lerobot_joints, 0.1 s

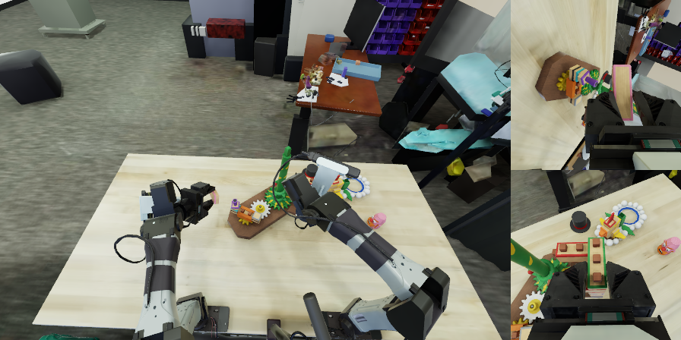R joints 38 86 81 -53 50 49, 373 -143 236, 74 -39 -55, -45 -89 2, 31. L joints 16 63 57 -36 35 -74, 339 237 225, 74 -37 -56, 58 -6 81, 31. Camera -58 76 865, 63 1 -78, 4 -100 2
{"right_j1.pos": 38.2, "right_j2.pos": 86.3, "right_j3.pos": 81.3, "right_j4.pos": -53.0, "right_j5.pos": 49.7, "right_j6.pos": 49.2, "right_grip.pos": 33, "left_j1.pos": 16.5, "left_j2.pos": 63.3, "left_j3.pos": 56.8, "left_j4.pos": -36.1, "left_j5.pos": 34.6, "left_j6.pos": -73.8, "left_grip.pos": 33}

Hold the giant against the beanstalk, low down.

{"right_j1.pos": 38.5, "right_j2.pos": 87.3, "right_j3.pos": 84.1, "right_j4.pos": -53.7, "right_j5.pos": 54.8, "right_j6.pos": 51.3, "right_grip.pos": 0, "left_j1.pos": 12.3, "left_j2.pos": 75.7, "left_j3.pos": 62.7, "left_j4.pos": -10.7, "left_j5.pos": 47.4, "left_j6.pos": -78.6, "left_grip.pos": 0}
